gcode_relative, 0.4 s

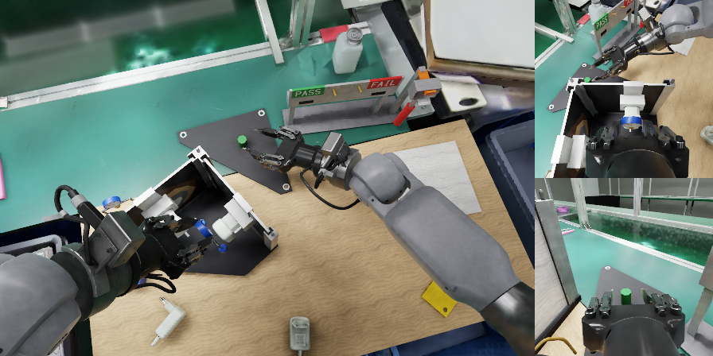R 650 220 58, 24 88 -42, 97 -26 1, 49. L 418 238 195, 44 -32 -84, -56 -83 2, 34. Camera 363 114 768, 28 7 -96, 23 -97 0

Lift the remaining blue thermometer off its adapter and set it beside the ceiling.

T1 G91 G1 X0.0 Y0.0 Z0.0 A0.0 B0.0 C0.0 S49.5
T2 G91 G1 X2.1 Y30.8 Z70.5 A0.0 B0.0 C0.7 S27.1
